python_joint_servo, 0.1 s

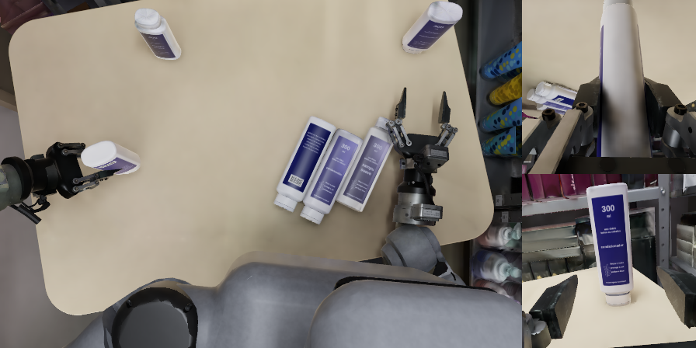R joints -97 66 8 120 4 13 33, 400 -168 106, 100 1 0, 1 -100 0, 72. L joints 150 -38 -105 -117 147 -2 -70, 207 387 129, 30 -57 -77, 89 46 0, 32. Camera 146 117 1045, 7 0 -100, 11 -99 0
right.servo_j([-1.695, 1.146, 0.132, 2.099, 0.072, 0.231, 0.578])
right.gripper.move(0.072)
left.servo_j([2.622, -0.660, -1.826, -2.037, 2.557, -0.029, -1.225])
left.gripper.move(0.032)

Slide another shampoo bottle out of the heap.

right.gripper.move(0.073)
left.servo_j([2.629, -0.547, -1.818, -1.970, 2.559, 0.029, -1.239])
left.gripper.move(0.000)
